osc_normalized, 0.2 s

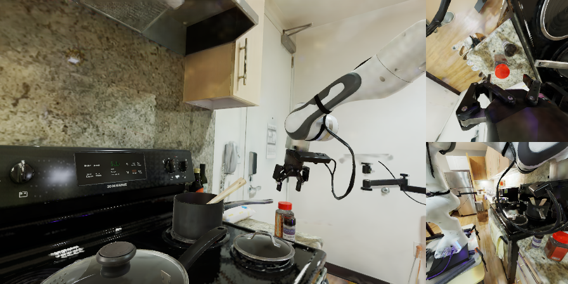R 466 -401 133, 15 -12 -98, 72 69 3, 86. Camera 349 513 295, 45 -89 2, -89 -45 5

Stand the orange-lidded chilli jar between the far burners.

[0.001, -0.001, 0.002, 0.003, 0.004, 0.001, -0.96]
